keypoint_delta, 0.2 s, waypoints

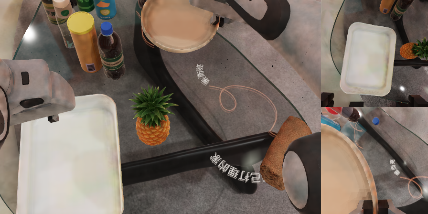R 140 737 612, -38 93 2, 92 38 -7, 5. L -234 616 286, 10 99 8, 97 -12 21, 78. Camera 1001, 0 89 46, 100 0 0

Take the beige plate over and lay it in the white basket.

R477456473504502493495498496 L511487542522487496525506498
